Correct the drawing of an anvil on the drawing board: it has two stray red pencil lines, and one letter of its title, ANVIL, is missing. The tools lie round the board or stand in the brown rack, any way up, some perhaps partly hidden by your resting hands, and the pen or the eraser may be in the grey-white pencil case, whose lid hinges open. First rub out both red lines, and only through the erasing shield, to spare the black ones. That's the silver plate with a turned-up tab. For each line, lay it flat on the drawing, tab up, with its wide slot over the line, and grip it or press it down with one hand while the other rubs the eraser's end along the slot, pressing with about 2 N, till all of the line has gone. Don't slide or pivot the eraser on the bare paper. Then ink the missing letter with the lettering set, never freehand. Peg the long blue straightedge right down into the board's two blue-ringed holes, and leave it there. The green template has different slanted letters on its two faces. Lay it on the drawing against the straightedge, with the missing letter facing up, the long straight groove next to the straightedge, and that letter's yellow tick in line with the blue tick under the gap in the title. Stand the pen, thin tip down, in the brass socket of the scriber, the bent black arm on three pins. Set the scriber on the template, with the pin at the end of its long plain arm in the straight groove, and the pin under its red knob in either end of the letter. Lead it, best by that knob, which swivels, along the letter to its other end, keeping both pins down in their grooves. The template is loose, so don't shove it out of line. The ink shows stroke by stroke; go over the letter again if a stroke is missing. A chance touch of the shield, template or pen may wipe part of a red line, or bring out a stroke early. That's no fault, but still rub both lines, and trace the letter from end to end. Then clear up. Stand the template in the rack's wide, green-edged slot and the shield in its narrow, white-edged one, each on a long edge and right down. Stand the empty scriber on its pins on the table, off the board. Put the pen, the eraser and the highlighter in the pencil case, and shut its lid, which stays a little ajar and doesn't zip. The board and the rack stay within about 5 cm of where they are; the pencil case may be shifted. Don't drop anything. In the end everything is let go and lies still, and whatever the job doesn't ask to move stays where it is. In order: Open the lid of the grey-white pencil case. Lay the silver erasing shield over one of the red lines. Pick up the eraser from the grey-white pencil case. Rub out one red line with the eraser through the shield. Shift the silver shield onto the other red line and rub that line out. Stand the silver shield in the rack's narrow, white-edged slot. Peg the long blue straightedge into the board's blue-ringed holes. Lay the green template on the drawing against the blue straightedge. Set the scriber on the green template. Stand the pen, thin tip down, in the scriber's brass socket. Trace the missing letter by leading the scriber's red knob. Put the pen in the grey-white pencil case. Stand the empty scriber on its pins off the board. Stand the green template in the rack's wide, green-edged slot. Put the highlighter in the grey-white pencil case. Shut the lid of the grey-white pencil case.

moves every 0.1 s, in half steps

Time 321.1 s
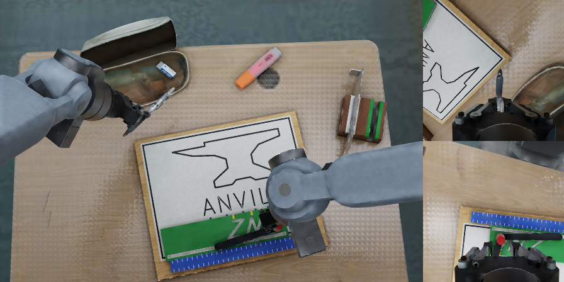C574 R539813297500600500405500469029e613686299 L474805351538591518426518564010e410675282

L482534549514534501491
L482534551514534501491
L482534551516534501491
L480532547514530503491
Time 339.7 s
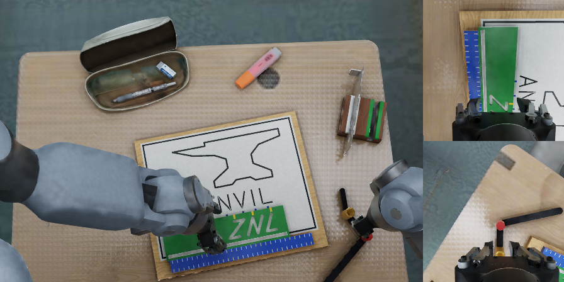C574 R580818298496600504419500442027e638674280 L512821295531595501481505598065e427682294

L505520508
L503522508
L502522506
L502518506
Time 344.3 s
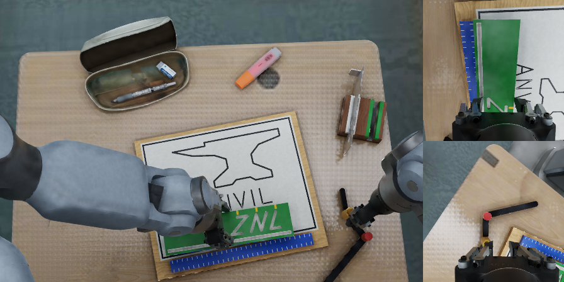C574 R574811298481598491421479442027e641669276 L515816296532595504485502599055e428680294

R473446534480500528500e483460515 L539454511521530490490
R477446534482498527500 L542454507521532490490
R479448532482500529500 L538456507519532489490
R477448532480500530500e467482532 L538456507519532489490
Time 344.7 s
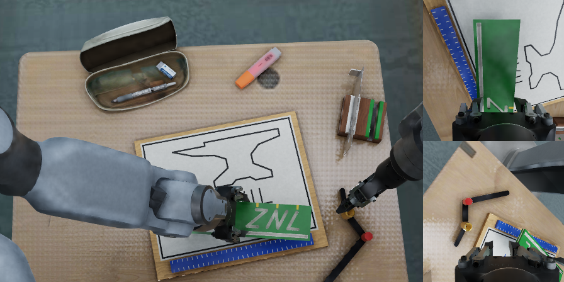C574 R566797303456586473432449448027e637664279 L524806300542590510509485598055e430673295

R475448534480500528500e454482545 L537456509521532490490
R479450534480498526500 L540456507521532490490
R477450532480498528500 L538458507521532492490
R476452528480498528500 L537458509521532492490
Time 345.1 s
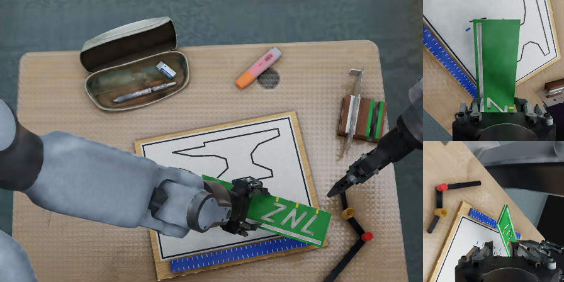C574 R559785307439568459447427457027e629664287 L532797302551585513530468590055e432666295

R474454530480500528500e453518542 L537456509521532490490
R472452530480500528500e446524546 L537456509521532490490
R491478517489498513500 L528468506515524493490
R505502510 L518480505510516497490
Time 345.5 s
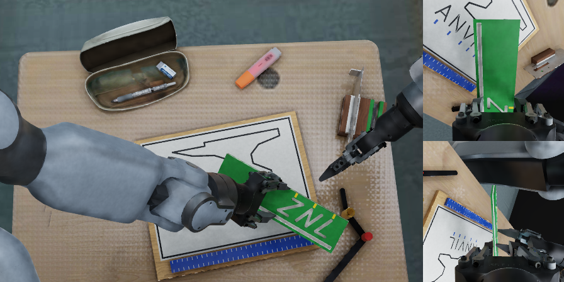C574 R554777311430553452459416466027e622667293 L538790303559580513543456579055e434661295

R504506502 L512488505506510496490
L512488505506508496490
Re485494509 L509488507506508498490
Re483492511 L510488505506508498490
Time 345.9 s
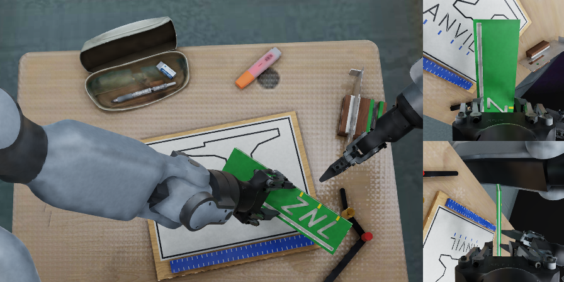C574 R555778311430553452459415466027e621667294 L540787304561578512547452574055e435659295

L510488505506510496490e496500498
L508492505504506498490e494502498
L504496504
hold
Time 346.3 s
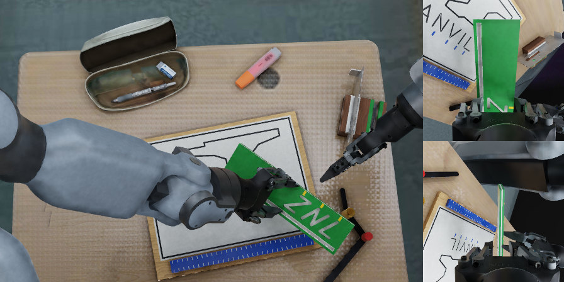C574 R555778311431553452459416466027e620666294 L541786304562578512550450571055e435659295

hold
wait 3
R485508489
R474516480500500502500
R470514474
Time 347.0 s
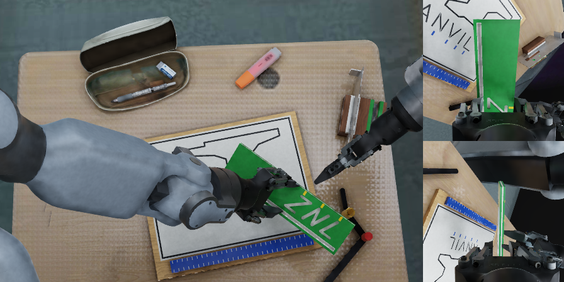C574 R552779310430554453459416465027e620667295 L541786304562577512549450571055e435659295

R476516476
R479514480
R481512482
R485508485498500502500e483502511
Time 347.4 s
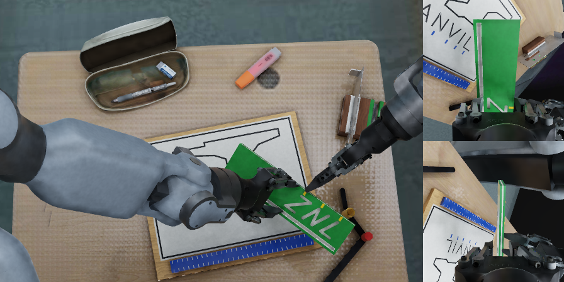C574 R549782307430553452459416465027e619668295 L541786304562577512549450571055e435659295

R487508487e483500511
R491510485
R489510489
R489508487
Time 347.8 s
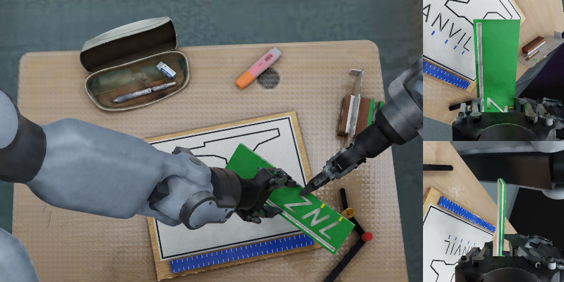C574 R547783306430553452459415466027e617668297 L541786304562577512549450571055e435659295

R493504489498500502472
R497502492498500502472
R498502494500500500483
R498502496500500500491
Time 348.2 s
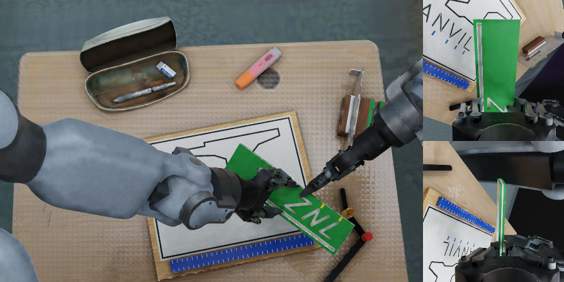C574 R546784305430553452460415466009e617668297 L541786304562578512550450571055e435659295

R498500496498498500491
R498500496498500500491
R498500496
R498500496
R498500496
R498500496
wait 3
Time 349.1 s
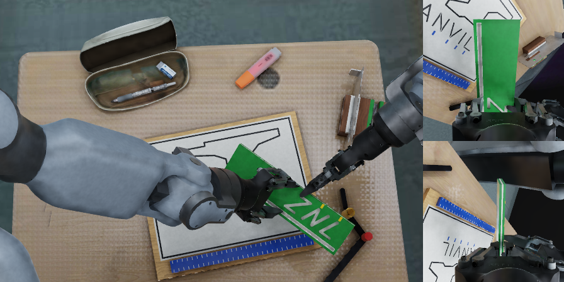C574 R546784305430553452459415466009e617668297 L541786304562578512549450571055e435659295

L500500502500500500514
L500500502500500500511
L500500502500500500508
L498504500
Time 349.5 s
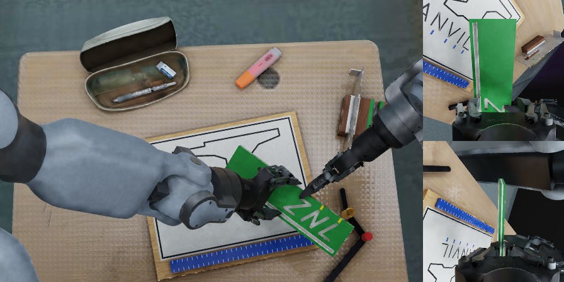C574 R546784304430552452460415467009e617669297 L542786304562577512549449571065e435659295

L498504500
L498504500
L498504500
L482484497
L466464493
L459454491
L459456485
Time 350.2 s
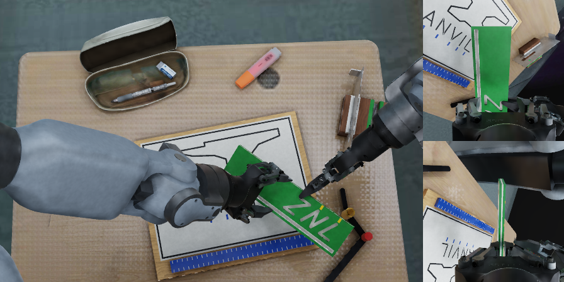C574 R546784304430552452460415467009e617669297 L536778304562577512549449571065e429653291

L475474490
L491492493
L496502494
L496504494
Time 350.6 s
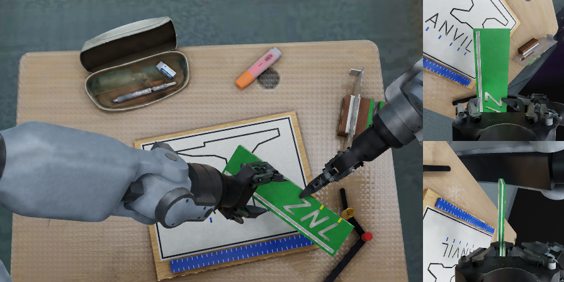C574 R546784305430552452460415467009e617669297 L534776303562577512549449570065e427650288

L496504496
L496502496
L496502496
L496502496
L496502496
L496502496
L498502496
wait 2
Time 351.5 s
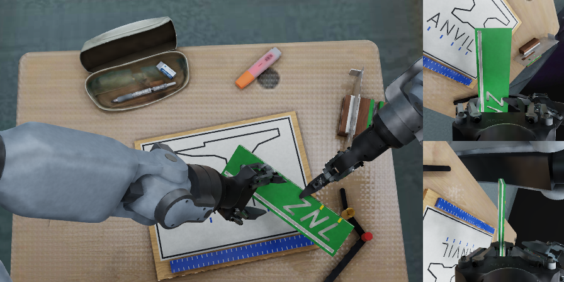C574 R546784305430552452460415467009e618667296 L534776303562577512550449571065e427650288

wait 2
R504492504507510491491
R509482511512520479491
R509468507510524477491
R508468505510524477491
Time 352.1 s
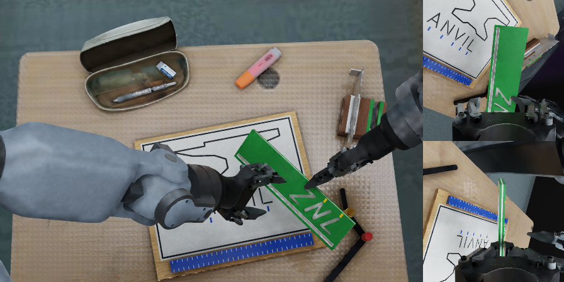C574 R549782309433567468442426467009e623657290 L534776303562577512550449571065e427651288

R517476511510522479491e504426470 L498516526498488496500
R523482516508520481491e489434481 L496530554496476494500
R525492516507514483491 L493532560498476494500
R532494527507514485491 L497528562498476494494
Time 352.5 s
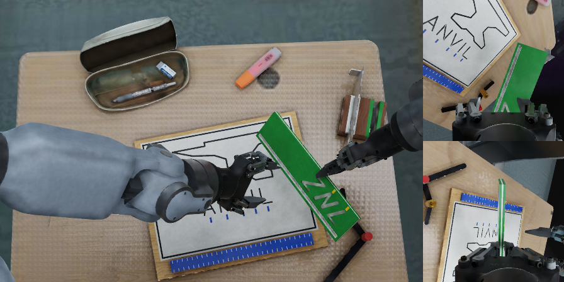C574 R554779314440578482428437471009e624645285 L533782311563575519537450578065e426657290

R543496540507518483491 L497532564496474494494
R543496540507516485491e487466493 L497528560498476494500
R539496537507514487491e480468498 L493528558498476494500
R547500544507516483491 L495530560499476492500
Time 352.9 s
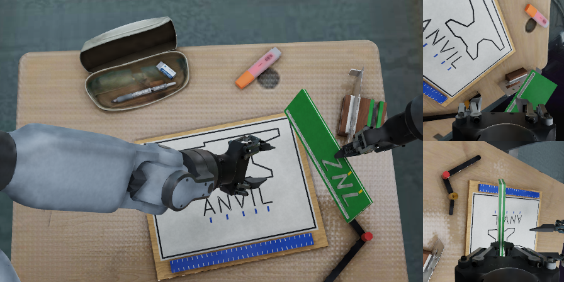C574 R563779323448585493418448478009e622639283 L533788322562573528520450584060e425666292

R548500548507516483491 L495532562498476494500
R546500548507516483491 L495530562496476494495
R550500552510516481491 L497528564498476494495e498552502
R548498550509516483491 L497530562498476494500e498552502
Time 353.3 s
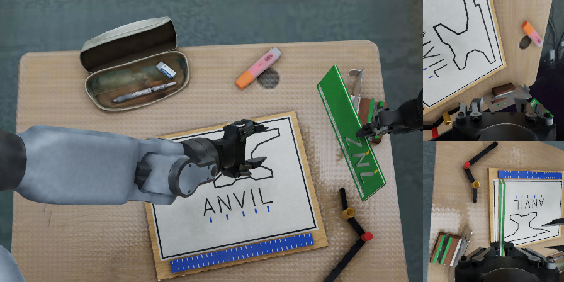C574 R573779333459591504409460486009e620636282 L532794334560571537503452587056e425676293

R548500550509518483491 L495532562497474492500
R552506552510518481491 L493534568497472492500
R545506546507516483491 L497530560498476494500
R537518537507516483491 L497528560498476494494
